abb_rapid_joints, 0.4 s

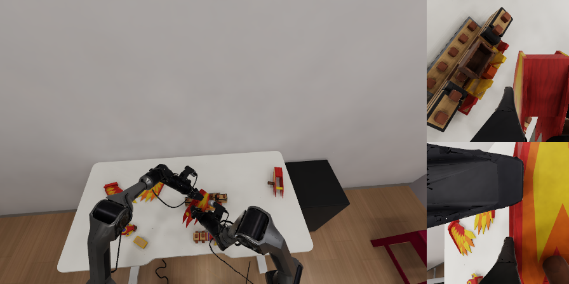R joints 56 117 -35 28 -50 55, 292 -2 145, 71 48 -52, -14 -63 -77, 65. L joints -24 122 -86 -48 57 50, 351 -3 192, -13 -63 -76, -71 -48 52, 62. Camera -61 -56 1073, 63 -4 -77, -8 -100 -1
T_ROB_R: MoveAbsJ [56.0,116.7,-34.8,27.6,-49.7,54.8], vmax, fine, tool0;
T_ROB_R: g_MoveTo 65.4;
T_ROB_L: MoveAbsJ [-24.0,122.1,-86.3,-47.6,57.0,50.1], vmax, fine, tool0;
T_ROB_L: g_MoveTo 62.1;

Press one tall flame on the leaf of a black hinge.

T_ROB_R: g_MoveTo 24.4;
T_ROB_L: MoveAbsJ [-25.2,124.1,-86.3,-48.6,55.4,50.7], vmax, fine, tool0;
T_ROB_L: g_MoveTo 61.3;
